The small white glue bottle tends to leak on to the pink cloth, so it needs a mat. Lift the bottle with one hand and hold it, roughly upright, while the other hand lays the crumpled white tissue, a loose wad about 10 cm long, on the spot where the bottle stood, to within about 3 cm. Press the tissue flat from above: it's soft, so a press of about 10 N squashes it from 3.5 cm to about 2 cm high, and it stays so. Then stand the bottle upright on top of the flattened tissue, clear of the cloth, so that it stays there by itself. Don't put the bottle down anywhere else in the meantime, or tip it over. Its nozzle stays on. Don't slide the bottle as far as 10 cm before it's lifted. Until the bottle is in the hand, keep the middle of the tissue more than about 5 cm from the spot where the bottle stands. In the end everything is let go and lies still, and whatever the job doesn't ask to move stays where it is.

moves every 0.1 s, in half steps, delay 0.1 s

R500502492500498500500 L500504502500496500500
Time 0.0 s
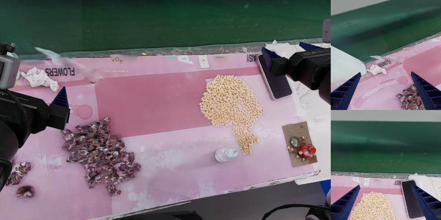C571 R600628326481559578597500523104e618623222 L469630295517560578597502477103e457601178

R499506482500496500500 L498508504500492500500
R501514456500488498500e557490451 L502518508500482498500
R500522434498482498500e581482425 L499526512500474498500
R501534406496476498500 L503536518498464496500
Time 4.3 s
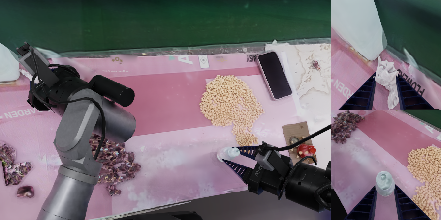C571 R579667266436565542555501583034e651596181 L460672313443563552568501573039e481622214

R587444489502530500490 L589440479502546498490e447484451
R615470487502540500490 L608462472502562500490
R611490482498538498490 L618486463500568500490
R593492485500532498490 L620494463500570500490
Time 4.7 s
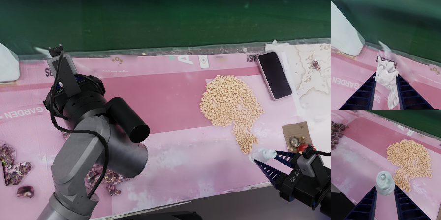C571 R601657264449564558575501566034e653579169 L483662307471563572593500537039e470618204

R559494491500520498490 L620500461498568500490
R533500492498510498490 L618500461498568502490
R512498501 L618500461500566500490
R504498500 L617498459500562500490e465476508
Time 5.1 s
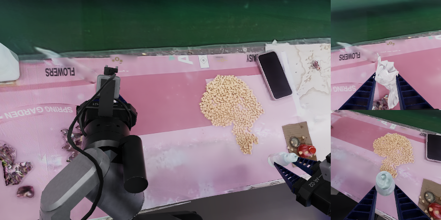C571 R609656263456565562582500558034e652572165 L509662299510564576599500487039e459612200

L617496457500558500490e477486519
L615496457500556500490
L613498454500552500490
L613496454502548500490
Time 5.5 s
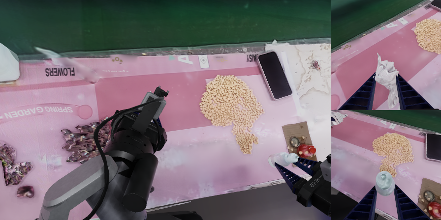C571 R609656263456565562582500558034e652572165 L531662291537564567588500452039e454609205

L613500448500546500490
L611500446500542500490
L611498448500540500490e540526538
L611500446500540500490e550528539
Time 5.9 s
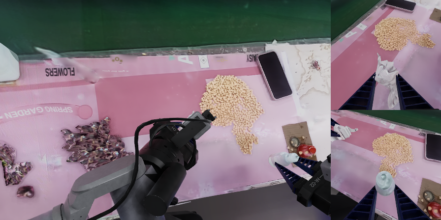C571 R609656263456565562582500558034e652572165 L555662279557564551567500426039e458611215

L607506450500536500490
L601514450500536502490
L574538464500530502490
L547560479500522500490
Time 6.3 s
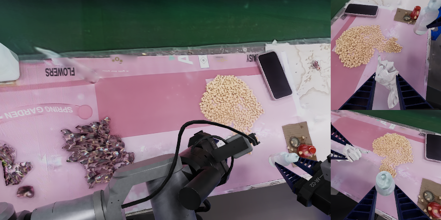C571 R609656263456565562582500558034e652572165 L577664269569564534544500410039e468616224

L517564491500514502490
L504554496500508502490
L498536500e506504492
L498520500e505506490
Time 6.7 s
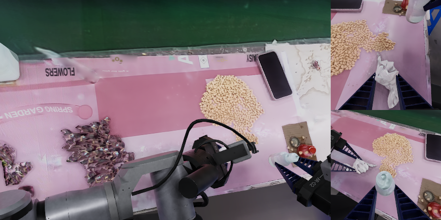C571 R609656263456565562582500558034e652572165 L582675266572564527536500407039e471617228

L500506502
hold
hold
hold
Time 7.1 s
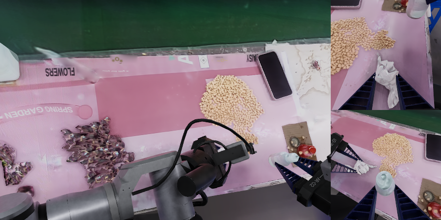C571 R609656263456565562582500558034e652572165 L582677266572564527536500407039e471617227

L498500502500498500518
L498500500500498500518
L500496498500500502512
L502490500
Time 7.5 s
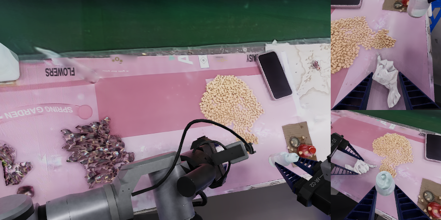C571 R609656263456565562582500558034e652572165 L581677266571565527536500407054e472617227

L502470500495500514500
L498456500491500525500
L508446500492500526500
L502458496490500527500
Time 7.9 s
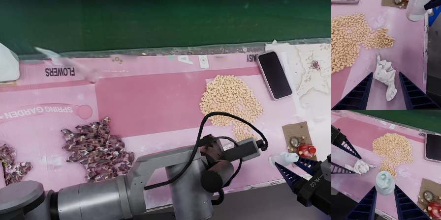C571 R609656263456565562582500558034e652572165 L580671266559578523537500407055e477617233

L504472496493502516460
L502486506500500508460
L498498502500498504460
L502498502500500500478
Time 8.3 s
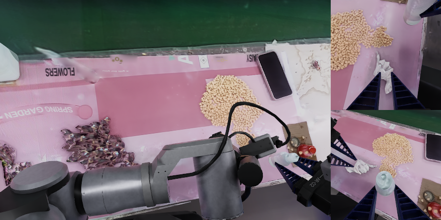C571 R609656263456565562582500558034e652572165 L581667265552583520536500407014e483617238

L498514502500500500495
L498526504
L494532500
L494532500
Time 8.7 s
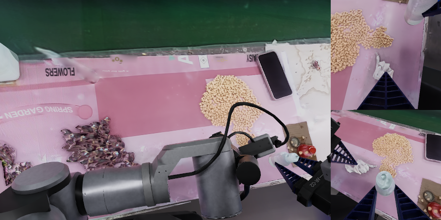C571 R609656263456565562582500558034e652572165 L582670265553582520536500407000e483617238

L496526500
L494522500
L494520500
L494520500
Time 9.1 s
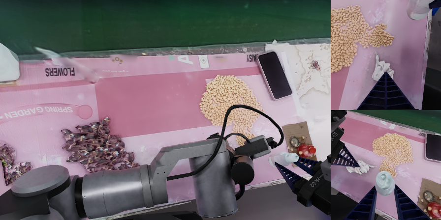C571 R609656263456565562582500558034e652572165 L582673265553582520536500407000e483617237

L492518500
L492516500
L494514500
L494510500
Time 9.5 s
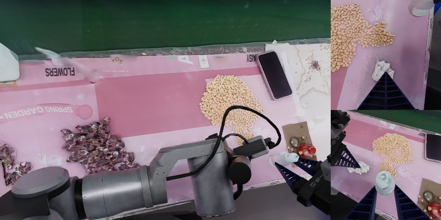C571 R609656263456565562582500558034e652572165 L582675265553582520536500407000e483618236

L492508500
L492508500
L492508500
L492508500
L492508500
L494508500
L494506500
L494508500
L494512500
L494514500
L494514500
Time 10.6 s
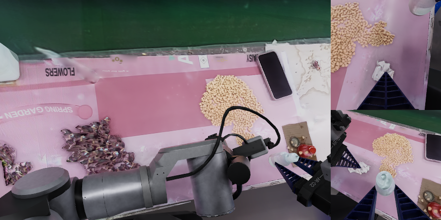C571 R609656263456565562582500558034e652572165 L582676265554582520536500407000e483618236

L492514498
L492512498
L490512497
L490514497
L490514497
L490512497
L490512497
L490514497
R488502501500496500490 L490494497
R476502503500492500490 L490474497
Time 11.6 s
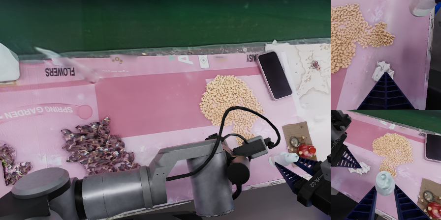C571 R609656263456565562581500558034e652572166 L582676265554582520536500407000e483618236

R453502507500484502490 L486436499
R435504508500478502490 L486404503
R417504511502470500490 L450416505
R403504512502466502490 L414442503
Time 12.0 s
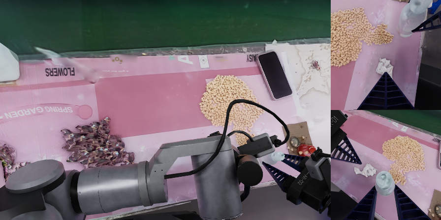C571 R598657264448565555572500569034e653579170 L577664265552583519536499407000e479615239

R405508515502468502490 L396462500
R415514513500472502490 L400468498
R448526507500484502490 L418476499e420466459
R476536505500492500490 L438480500e442472465
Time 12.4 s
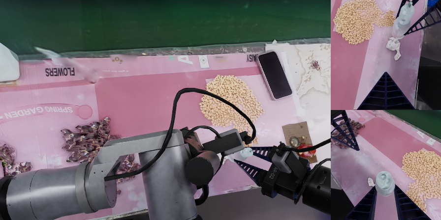C571 R581660266436564543556500583034e653592179 L555657264552583519536500407000e460608235

R492540500 L466486500
R496532502 L484490503
R498522498 L498492500
R498514498 L502494500
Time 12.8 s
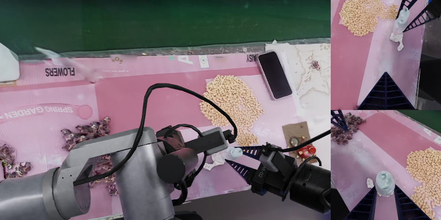C571 R579666266436565541554500584034e652596182 L548655264552583520536500407000e453604230

R498508500 L504494500
R498504500 L504496500
L504496500
L504496500
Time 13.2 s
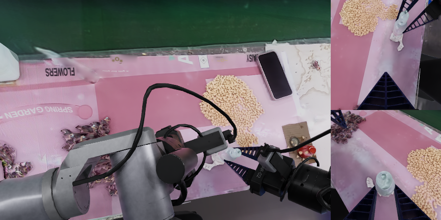C571 R579668266436565541554500584034e652596182 L548655264552583520536500407000e453604230

L502496500
hold
hold
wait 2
R500500500500500500539
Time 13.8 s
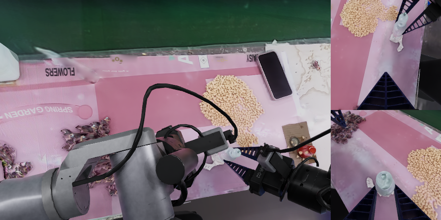C571 R579668266436564541554500584034e652597182 L548655264552583520536500407000e453604230

R502500500500500500539
R502500500500500500527
R502498500500500500508
R519484491
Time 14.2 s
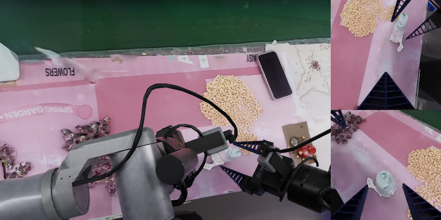C571 R579668266435564541554500584071e652595182 L548655264552583520536500407000e453604230

R533468480
R550444469
R558424461
R548434469e558378503
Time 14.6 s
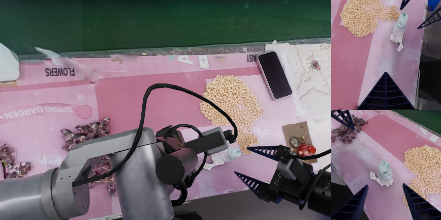C571 R586659261435564541554501584071e659584180 L548655264552583520536500407000e453604230

R533450478e545396517
R515474489
R504492496
hold
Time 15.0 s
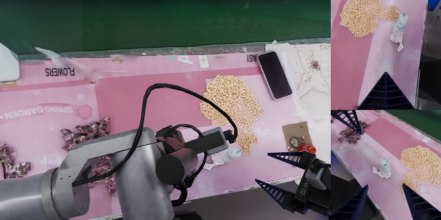C571 R592651257436564541554500584071e667567181 L548655264552583520536500407000e453604230

hold
hold
hold
hold
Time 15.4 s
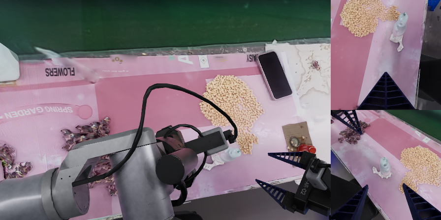C571 R592650257435564541554500584071e667567181 L548655264552583520536500407000e453604230

hold
hold
hold
hold
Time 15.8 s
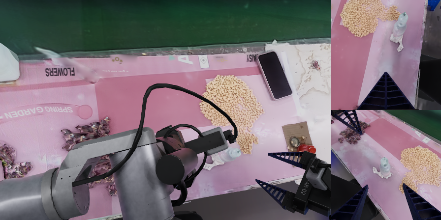C571 R592650257435564541554500584071e667567181 L548655264552583520536500407000e453604230

hold
hold
hold
hold
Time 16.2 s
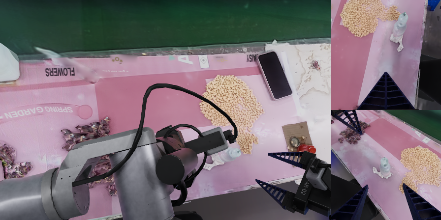C571 R592650257435564541554500584071e667567181 L548655264552583520536500407000e453604230

done
